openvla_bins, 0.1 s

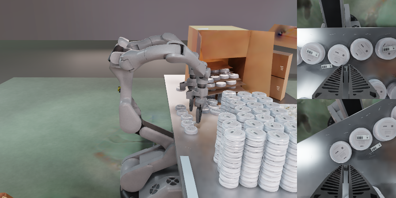R 336 147 1715, -1 94 35, 46 -30 83, 15. L 323 70 1933, -1 94 34, 2 -34 94, 15. Base. Camera 809, 0 -94 -34

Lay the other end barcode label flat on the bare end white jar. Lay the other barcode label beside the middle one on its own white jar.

122 129 128 128 128 128 34 120 126 137 128 127 127 36 128 128 128
